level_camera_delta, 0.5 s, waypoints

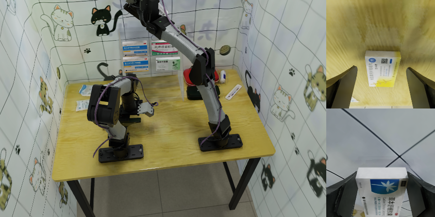R -84 602 1198, -25 -8 97, 71 -69 13, 74. L -176 1022 840, 7 100 0, -4 0 -100, 78. Camera 1069, 0 74 67, 100 0 0

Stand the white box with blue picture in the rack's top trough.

R496518501497501497493 L496515497500502500499
